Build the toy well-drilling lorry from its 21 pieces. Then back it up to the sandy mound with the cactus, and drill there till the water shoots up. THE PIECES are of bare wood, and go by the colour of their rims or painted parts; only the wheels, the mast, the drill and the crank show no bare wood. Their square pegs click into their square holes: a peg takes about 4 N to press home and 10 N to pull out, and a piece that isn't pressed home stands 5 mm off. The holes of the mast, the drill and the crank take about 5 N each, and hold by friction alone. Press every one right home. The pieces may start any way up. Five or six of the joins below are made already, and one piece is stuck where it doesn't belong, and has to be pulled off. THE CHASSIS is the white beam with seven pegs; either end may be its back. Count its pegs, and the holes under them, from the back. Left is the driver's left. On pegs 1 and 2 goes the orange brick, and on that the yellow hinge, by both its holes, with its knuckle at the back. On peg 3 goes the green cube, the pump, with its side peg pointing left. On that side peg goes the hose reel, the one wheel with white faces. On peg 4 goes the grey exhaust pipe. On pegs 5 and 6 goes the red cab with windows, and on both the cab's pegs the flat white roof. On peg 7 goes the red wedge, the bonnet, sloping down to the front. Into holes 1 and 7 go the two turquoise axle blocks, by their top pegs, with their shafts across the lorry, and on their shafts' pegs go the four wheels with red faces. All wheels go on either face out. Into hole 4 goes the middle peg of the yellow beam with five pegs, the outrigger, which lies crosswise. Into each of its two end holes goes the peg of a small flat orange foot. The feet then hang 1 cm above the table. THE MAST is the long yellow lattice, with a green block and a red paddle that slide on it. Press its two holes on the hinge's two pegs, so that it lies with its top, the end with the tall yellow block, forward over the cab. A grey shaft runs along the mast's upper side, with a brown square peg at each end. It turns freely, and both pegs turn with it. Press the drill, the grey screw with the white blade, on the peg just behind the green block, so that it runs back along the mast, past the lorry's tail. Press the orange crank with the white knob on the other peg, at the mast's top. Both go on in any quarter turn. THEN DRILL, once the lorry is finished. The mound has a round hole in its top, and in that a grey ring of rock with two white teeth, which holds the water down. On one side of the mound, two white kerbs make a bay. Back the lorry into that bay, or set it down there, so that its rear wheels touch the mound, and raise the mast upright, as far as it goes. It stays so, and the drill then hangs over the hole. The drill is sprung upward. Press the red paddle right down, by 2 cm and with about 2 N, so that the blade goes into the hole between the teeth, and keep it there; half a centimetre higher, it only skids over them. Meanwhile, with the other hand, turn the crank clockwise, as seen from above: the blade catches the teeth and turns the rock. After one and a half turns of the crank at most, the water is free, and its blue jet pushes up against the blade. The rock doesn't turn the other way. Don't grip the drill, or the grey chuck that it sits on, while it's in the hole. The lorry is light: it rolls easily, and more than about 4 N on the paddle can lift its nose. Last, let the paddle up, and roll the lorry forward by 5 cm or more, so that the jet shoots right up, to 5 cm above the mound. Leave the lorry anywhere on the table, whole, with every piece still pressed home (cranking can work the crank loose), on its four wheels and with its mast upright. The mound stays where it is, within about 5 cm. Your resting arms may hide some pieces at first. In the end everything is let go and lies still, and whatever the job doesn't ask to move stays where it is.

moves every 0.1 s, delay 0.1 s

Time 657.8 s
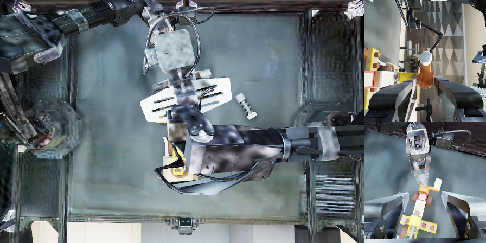C588 R494608274492576564402504482049 L493629285546501411498600500025

R494550459527515504500 L500501504
R496542464526510506500 L500501503
R498533482518505503500 L501501504
R499528497511501501500 L500501504
R500518506506500499500 L501500503
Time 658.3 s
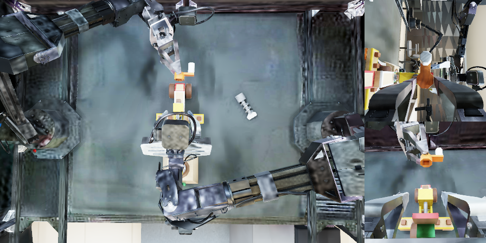C588 R492626260502554584400498504049 L493629285546501411498600501025

R500510505504499499500 L500501504
R499506503504499498500 L500501503
R499504501503499498500 L500501503
R499504501503499498500 L500501504
R499503501503499498500 L500501503
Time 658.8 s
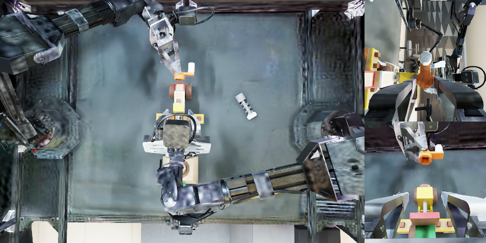C588 R492629261503553585400498504049 L493629285546501411498600500025

R499503501503499499500 L501501503
R499502501503499499500 L501501503
R499502501503498499500 L500501503
R499502501503499499500 L500501504
R499502501503499499500 L500501503
R499501501503499499500 L500501504
R499502501503499499500 L500501503
R499502501503499499500 L500501504
R499503501503499499500 L500501503
R499503501503499499500 L501501502
R499502501503499499500 L501501502
R499502501503499499500 L500500503
R499502501503499499500 L501501502
R499503501503499499500 L501500502
R499502501503499499500 L501501502
R499502501503499499500 L501501502
R499502501503499499500 L501501502
R499502501503499499500
R499502501503499499500
R499503501503499498500
R499502501503499499500
R499502501503499499500
R499502500503498499500
R499507504504498498500
R499510506504498499500
R500513508504499498500
R500515509504499498500
R500515509504498498500
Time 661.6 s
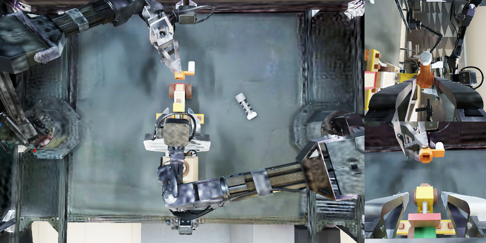C588 R492631262502552585400498504049 L494629285547501412499600501024

R500516508504498498500
R499513506504498498500
R499508504504499498500
R500505502504499498487
R500503501503499498487
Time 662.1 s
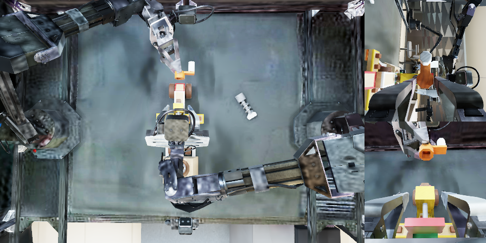C588 R492635264502551586400499503047 L494629285547501412499600501024

R500503501503498498460
R500503501503498498462
R500503501503498498474
R500503501503499498474
R500502501503499498474
R500503501503498498490
R500504501503498498490
R500503501503499499490
R500503501503499498490
R500503501503498498490
R500503501503499499490
R499503500503499499490
R500503501503499498490
R500503501503498498490
R500503501503499498490
R500503501503499498490
R500503501503499499490
R500503501503499498490
R500503501503498498490
R500503501503499499490
R499503500503499499490
R500505501503499498490
R499505500503498498490
R500504501503498498490
R499504500503498498490
R500504501503499498490
R500505500503499499490
R500505500503499499490
R500504501503499499490
R500505500503499498490
R500504500503499498490
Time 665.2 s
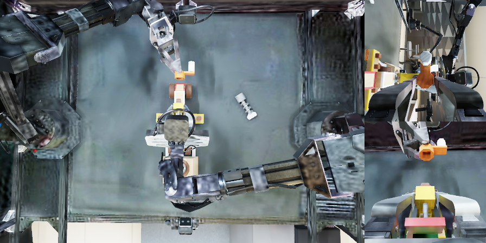C588 R492635265502550586400499503026 L494629285547501412499600501024

R500504500
R500504500
R500504499
R499504499
R500504500
R500504500
R500504499
R500505500
R500505499
R500505499
R500504500
R500504499
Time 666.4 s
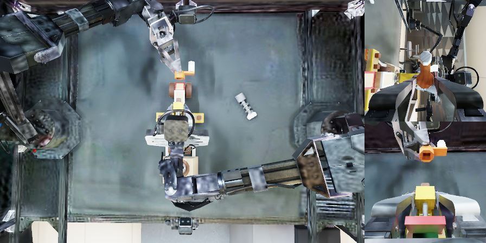C588 R492635265502549587400499503026 L494629285547501412499600501024

R500504499
R500504499
R500504499
R500504499
R500503499
R501503499
R500503498
R500504499
R500502499
R500502499
R500503499
R500503499
R500502499
R500503498
R500503499
R501503499
R501503499
R500503499
R500502499
R500503499 L499510495500500501490
R500503499 L500519490500499503490
R500502499 L499518482500499503490
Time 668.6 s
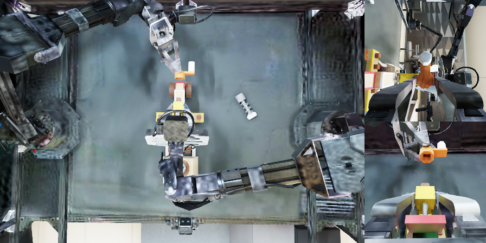C588 R492635265502548588400500503026 L494630285547501412499600501024

R500503498 L500513475
R500502499 L499505480
R501502499 L499498487
R500502499 L499494495
R500502499 L498494497
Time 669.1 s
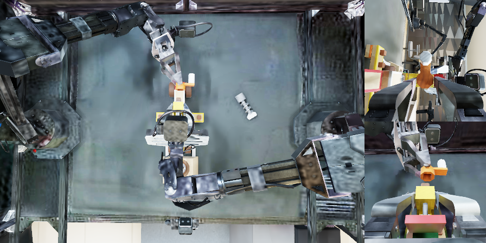C588 R492635265502548588400500503026 L494635279547502412495600500024

R500503499 L499495498
R500502498 L499494498
R500503498 L499495498
R500502499 L498494499
R500503499 L498494498
R500503499 L498494498
R500502499 L498495498
R500502499 L499495498
R500502499 L499495498
R500502499 L498496498
R500502498 L499494498
R500502499 L498494498
R500502499 L498495498
R500502498 L498494498
R500503498 L499495498
R500503499 L499494498
R500502498 L499496499
R500502498 L499497499
R500502499 L499498499
R500502499 L499497499
R500502499 L499497499
R500502499 L499497499
R500502499 L499497499
R500502499 L499497498
R500502499 L499497499
R500502499 L499497499
R500503498 L499497499
R500502498 L499497499
R500502499 L499497498
R500502499 L499497499
R500502499 L499497499
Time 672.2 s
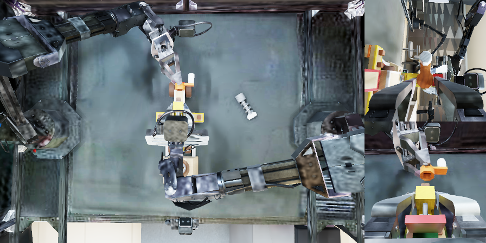C588 R492635265502547588400500503026 L494635279548502412496600500024

R500502498 L500498498
R500502499 L499498499
R500502499 L499497495
R500502498 L498497491
R500502498 L497496489
R499502498 L498496486501499500490
R500502499 L499497489
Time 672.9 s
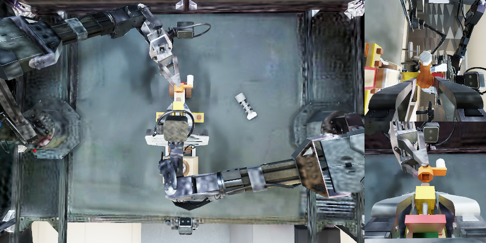C588 R492635265502547588400500503026 L493634277548502412496600501024

R500502499 L500498493
R500502499 L500499496
R500502498 L501500497
R500502499 L500501496
R500502499 L500501496
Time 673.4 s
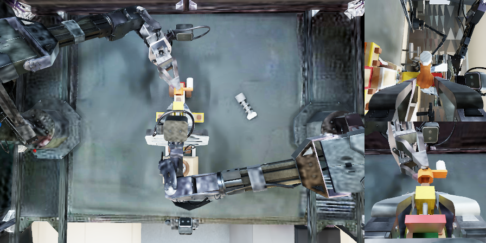C588 R492635265502547588400500503026 L493634276549503413496600501024

R500503498 L500501495
R500502498 L501500497
R500502498 L501499497
R500503499 L500499497
R500503499 L500500497
R500502498 L501500497
R501503499 L500499497
R500502499 L500500497
R500503498 L500500497
R500503498 L501500497
R500503498 L501499497
R500503498 L501500497
R500502499 L500500497
R500502498 L500500498
R500503498 L500500498
R500502498 L500500498
R500503498
R500502498 L500500498
R500503498
R500502499
R500502499
R500502499
R500503499
R500503499 L499500500
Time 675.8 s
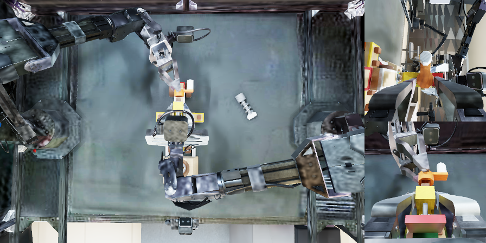C588 R492635265502547588400500503026 L493634274549503413496600501024

R500503498 L499499501
R500502499
R500502499 L499499501
R500503498
R500502498
R500503498 L499499500
R500502498
R500503499
R500502499
R501503499
R500502498
R500502499
R500502498
R500503498
R500502498
R500503499
R500502498
R500502498
R500502499
R500503499
R500502498
R500503498
R500503499 L500500498500500501490
R500502498 L499500496500500502490
R500503498 L500500496
R500502498 L501500497
R500503498 L501499497
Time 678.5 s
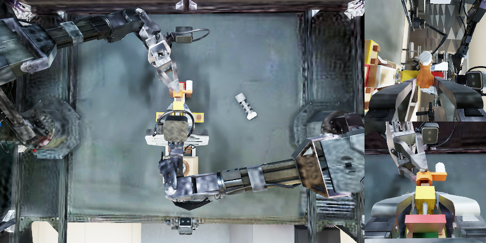C588 R492635265502547588400500503026 L492633274549504413495600502024

R500502498 L501499497
R500502499 L499499497
R501503499 L498500498
R500502499 L499503498
R500503499 L501504498
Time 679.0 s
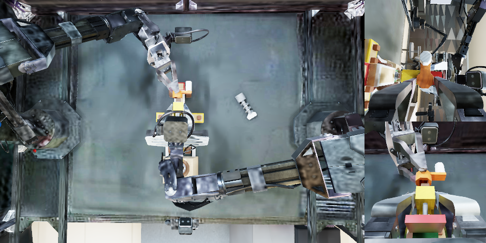C588 R492635265502547588400500503026 L492633273549504413495600501024

R500503500 L503504499
R501503500 L504504499
R501503500 L505502499
L506502499
L506500499
R500503500 L504499499
L502499498
R500503500 L501499499
R501502500 L500500499
L498501499
L500502498
L502502496
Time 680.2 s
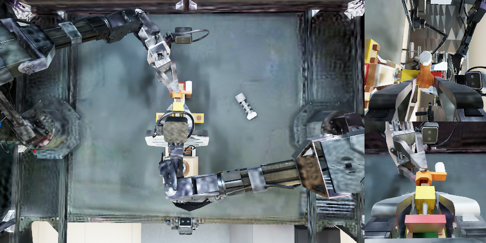C588 R492635265502547588400500502026 L492633273549504413494600501024

R500502501 L503502496
R500501502 L503502495500501500490
R500501503 L502502494
R500500503 L502501493500502500490
R500500504 L502502494
R500500504 L502502494
R500501504 L502502494
R500500503 L502502493
R500500504 L502501493
R500501504 L502502493
R500501504 L502502493
R500501504 L502501494
R500500503 L502501493
R500501503 L502502494
R500500504 L502502493
R500501503 L502501494
R500501504 L502502493
R500501503 L502502494
R500501504 L502501494
R500501503 L502502494
R500501504 L502501493
R500501503 L502501494
R500501504 L502502493
R501502501 L501501501
R500502499 L499499507501502499490
R500502499 L500501507
R500502500 L501502506
R501502500 L504505504
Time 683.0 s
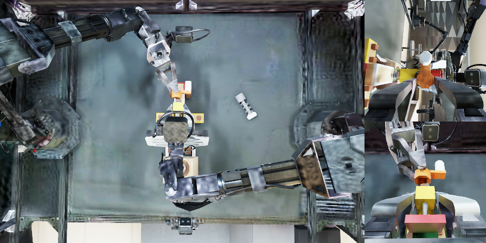C588 R492635265502547588400500502026 L491632273547504412496600503024

R501502500 L506506503
R500502500 L505507503
R500502501 L504506503
R501502500 L504505502
R501502500 L504505502
R501503500 L503505501
R500502500 L503505501
L503504502
R501503500 L503505502
R501502500 L503505501
R500502500 L503504502
R500503499 L503504503
R501503500 L502504501
L502504501
L503504501
L503504501
L502505502
R500502500 L502504502
R500502500 L502504502
L502504501
L502505501
R501502500 L502504501
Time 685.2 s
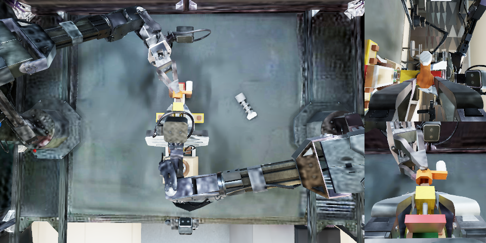C588 R492635265502547588400500502026 L492632273547505412496600503024

R500502500 L502504502
R500502500 L501504502
R500502500 L501503502
R500502500 L502503502
R501503500 L501502501
L501502502
R500502500 L501502501
R501502501 L501502502
R501502500 L501502502
R500502499 L501502502
L501502501
R500503500 L501502501
R501502500 L501502502
R501502500 L502503503
R500502500 L503504505
L503503505
L502502504
L501500503
R501503499 L500501503
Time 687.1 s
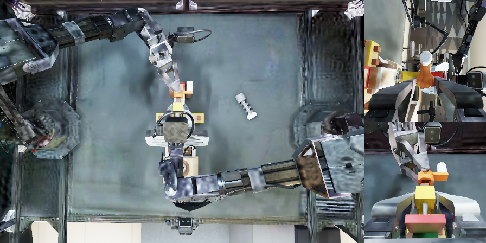C588 R492635265502547588400500502026 L493633274547505412495600503024

R500502500 L499499501
R500503500
R500502500 L499498501
R501502499
R501502500
hold
hold
R501503500
R500502500
hold
hold
R500503500
R501502501
R501502500
R501502500
R501503500
R500502500 L500498500
R500502500
hold
R501503500
R501502500 L500499500
R500502500
R500502500
R501502501
R501502500
R501502500
R501503500
R501503500
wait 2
R500502500
hold
R501502500
hold
R501503500
R500502500
R501503500 L501501498501499500490
R501503500 L500501497
L500500496
R500502500 L500499495
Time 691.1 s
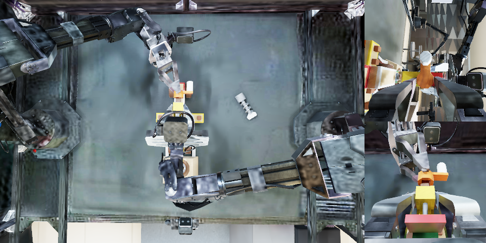C588 R492635265502547588400500502026 L493633273548505413494600503024

L500499496
R500502500 L499497497
L498499497
R500502500 L497500496
R501503500 L500501496
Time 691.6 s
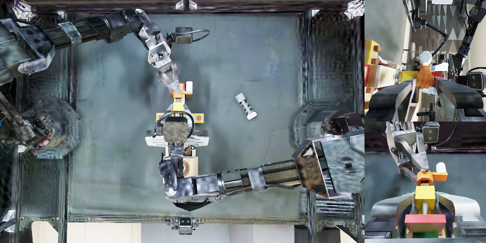C588 R492635265502547588400500502026 L492633273549505413494600503024

R501502500 L501503497
R500502500 L503503497
R500502501 L505502496
R501503500 L505500497
R500502500 L506498497
R501502500 L504497497
R501503500 L502497496
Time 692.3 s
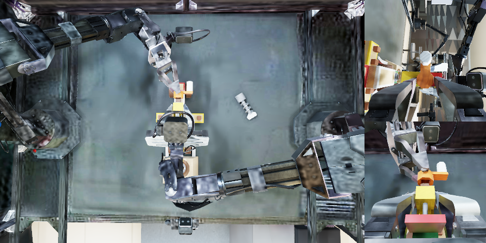C588 R492635265502547588400500502026 L493633273549505413495600503024

L500499497
R500502500 L498499497
L498500497
R500502500 L497502497
R501502500 L499502495
R501502500 L502501494
R501502501 L502500493
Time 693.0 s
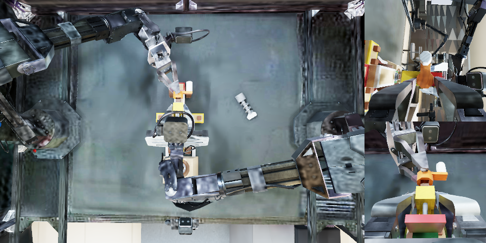C588 R492635265502547588400500502027 L492633273550505413495600503024

R501501503 L502500492
R501501503 L501500491500503500490
R500500503 L501501491
R500501503 L501501491
R500500503 L501500491
R500500503 L500501491500503500490
R500501503 L501501491
R500500503 L501500491
R500501503 L501501491501503500490
R500501503 L501500491
R501501503 L501500491501503500490
R501500504 L501501491500503500490
R500501503 L501501490500503500490
R500500503 L501501491
R500500503 L501500491
R501501503 L501501490500503500490
R501502501 L500500499
R500502499 L500500507501502500490
R500502499 L500500506
R501502499 L501502505
R501502500 L502504503
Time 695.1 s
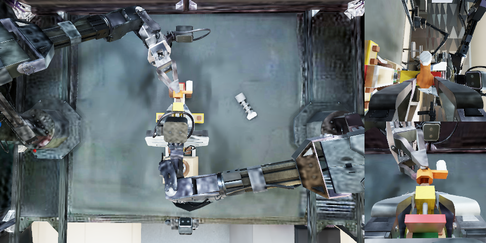C588 R492635265502547588400500502027 L492632273548506413495600504024

R500503500 L502506501
L502505501
R501502500 L502505501
R501502500 L501505501
R501503500 L501505500
L501505500
R501502501 L501505499
R500502500 L501504499
R501503500 L501504500
L501504499
R501502501 L501504499
R501502500 L501504500
R501503500 L501504500
R500502500 L500505499
L501504500
L501505500
R501502500 L500504499
L501504500
R501502499 L500505499
R501502500 L501504500
R501502500 L501506500499501501490
R501502500 L502508500498502501490
R500502500 L502508499
R501502500 L502508500
R501502500 L502504500
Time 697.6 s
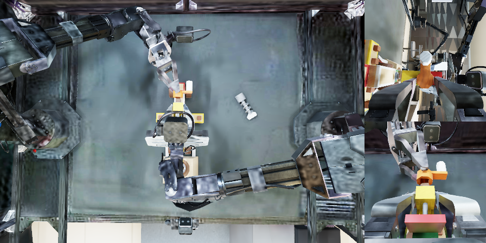C588 R492635265502547588400500502027 L492633274548505412495600503024

R500502500 L502502500
L502502499
R500503499 L501501499
R500502500 L501502499
R500502500
R500502500 L501501499
R501503500 L502501499
R501502499 L501502499
R500502499 L501501499
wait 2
R500502500 L502501500
R501502500 L502502500
L501502499
R500502500 L501502499
R501502500 L501502500
R501502500 L501502499
R500502500 L502504499501500501490
R501502500 L504505500
R501502500 L503505500
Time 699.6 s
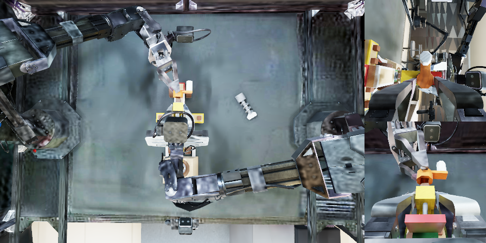C588 R492635265502547588400500502027 L492633274547505412495600503024

R501502500 L502504499
R500502500 L502504500
R500502500 L502504500
L501504499
R501502500 L501504499
R500502500 L502504499
R500502500 L501504499
R501502500 L501504499
R501502500 L501504500
R501502500 L501504499
L501504499
L501504500
L501503500
R501502500 L501504500
R501502500 L501504500
R501502499 L501505499
R501502500 L501504500
R501502500 L501504500
L501504499
R501502499 L501504500
R501502500 L501504500
R500503500 L501504500
R501502500 L501504499
R501502500 L501504500
R501502499 L501503500
L501504499
L502504499
R501502500 L501504497500500502490
R501502500 L501505496
L501504495
R501502500 L499503494
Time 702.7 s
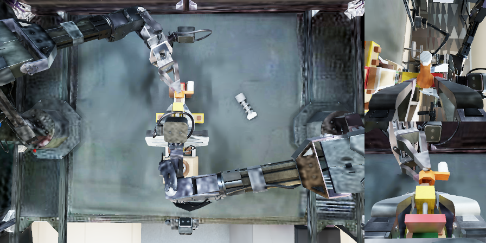C588 R492635265502547588400500502027 L493633273548506412494600504024

L498502495
R501502499 L496501495
L497502496
L497504496
R501502501 L499504496
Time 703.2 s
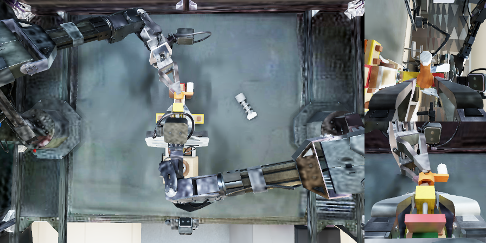C588 R492635264502547588400500502027 L493634273548506413493600503024

L501504497
L503502497
L505501497
L505499497
L503497497
R501502501 L501497497
R500502500 L498498497
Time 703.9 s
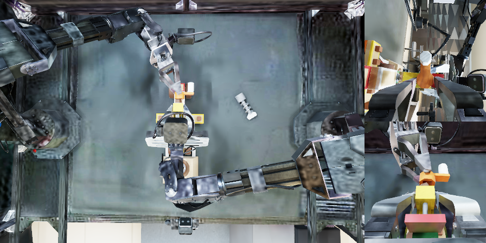C588 R492635264502547588400500502027 L493634273548507413492600503024

L497498496
R501502501 L495499497
L496502496
L497503497
R501502501 L499501495
R500502501 L501499494
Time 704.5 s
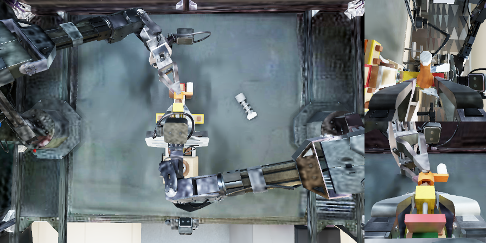C588 R492635264502547588400500502027 L493634273548507413493600504024

R501502503 L501500493
R501501504 L501500493500502500490
R501501504 L501501491
R501501505 L501501490
R501501505 L501501491
R500499505 L500501491
R501500506 L501501491
R500500505 L501501491
R500500505 L501501491
R500500505 L500501491
R501501505 L501501491
R501501505 L501501491
R501500505 L501501491
R500500504 L501501491
R501500505 L500501491
R500500505 L500501491
R501500505 L501501491
R500500505 L501501491
R500501503 L500500499
R500502500 L499500507500500500490
R500502500 L499501506
L499502505
R500502500 L501502503
R500502501 L501501501
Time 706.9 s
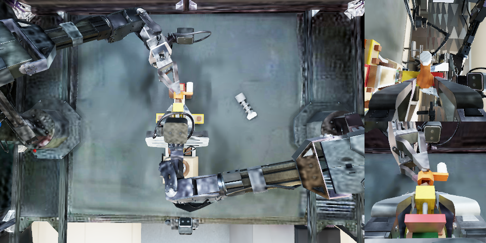C588 R492635264501547588400500502027 L493633273548506412493600503024

L501501501
L501502502
L501501501
L500500501
L500499500
L499497501
R501502500 L499498501
R501502501
R501502501 L499497500
R500502500
L499498500
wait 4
R501502501
R501502501
hold
R501502500
R501502501
hold
L501499500
R501502500
hold
R501502501
R501502501
R500502500
R501502500 L500500499
R501502501
R501502501
R501502501
hold
hold
R500502500
R501502501
hold
hold
hold
R500502500
hold
L500501499
L500500498501501501490
L500500497
L500500496
L499500495
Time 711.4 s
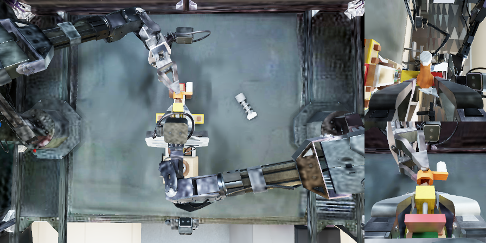C588 R492635264501547588400500502027 L492633273548507413493600504024

L497500496
R501502501 L497502496
L499504496
R501502501 L502504496
R501502501 L504504496
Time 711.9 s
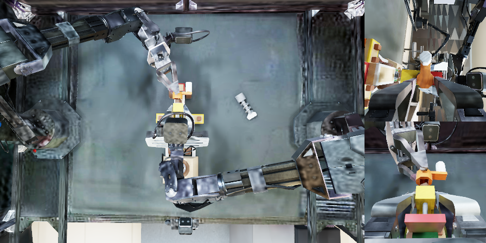C588 R492635264501547588400500502027 L492633273549507413493600504024

R501502501 L505503496
L506500497
L505497496
L504497496
R500502501 L501497496
R501501501 L498497497
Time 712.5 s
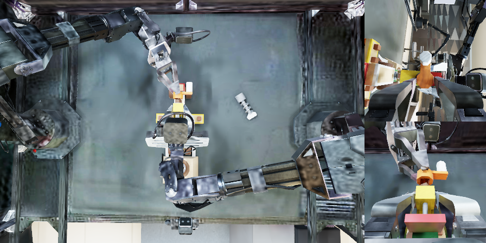C588 R492635264501547588400500502027 L492632273549507413492600504024

L497499497
R501502501 L496502497
R501502501 L498504496
L500506496
L502504495
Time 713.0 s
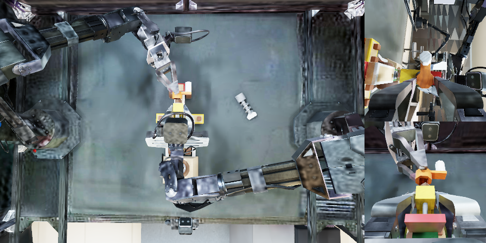C588 R492635264501547588400500502027 L492632273549507413493600504024

L503501494
R500501502 L503502493
R501501503 L502502492
R501501504 L502502491
R501500506 L502502490
R500500505 L502502491
R500500505 L502501490500503501490
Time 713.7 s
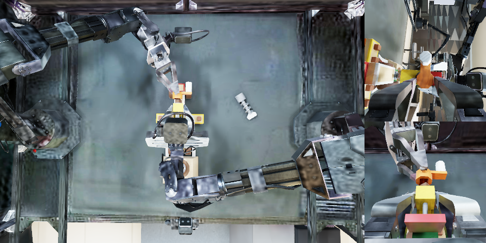C588 R492635264501547588400500502027 L492632273549507413493600504024

R501500505 L502502491
R501500505 L502501491
R500500505 L502502491
R500500506 L502502490500503501490
R500500505 L502502490500503501490
R501500505 L502501491
R501500505 L502501491
R500500505 L502502491
R500500505 L501501491500503501490
R500499505 L502502491499503501490
R501500506 L502501490500503501490
R501501503 L501501498
R500502500 L499500506500503501490
R500501501 L500500506
R500502500 L501503505
L504504503
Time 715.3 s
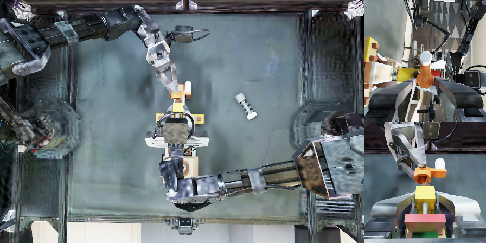C588 R492635264501547588400500502027 L491631273547508412493600505024

R501502501 L505504501
R501502501 L505504501
L505504501
L504504501
R501501501 L504504500
L504503500
R501502501 L504504500
R500502501 L503504499
R501502501 L503504499
R501502501 L504504499
L503504500
L503503500
L503503500
L503503501
R500502501 L503504500
R501502501 L503504499
R501502501 L503504500
R500502501 L503503500
L503504500
L503504499
R501502501 L503503499
R501502501 L503504500
R501501502 L503504500
R501501501 L505506500
L507507500498501502490
L506507500
